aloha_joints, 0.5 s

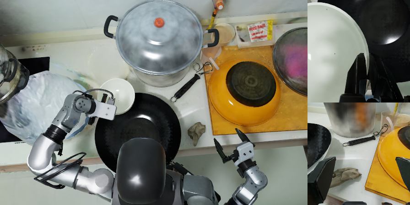R joints 20 -20 -63 -37 35 36 70, 175 -270 178, 87 41 -27, 42 -91 -4, 82. L joints -97 93 -77 -13 -39 10 -73, 253 151 173, 3 -49 -87, -96 24 -17, 6. Camera 33 -23 1023, 30 2 -95, 2 -100 -1
[-1.698, 1.630, -1.347, -0.224, -0.679, 0.181, -1.278, 0.07, 0.347, -0.345, -1.097, -0.651, 0.607, 0.635, 1.224, 1.00]

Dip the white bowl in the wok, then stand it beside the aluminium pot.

[-1.641, 1.265, -1.252, 0.263, -0.585, 0.345, -1.117, 0.00, 0.347, -0.345, -1.097, -0.651, 0.607, 0.635, 1.224, 1.00]
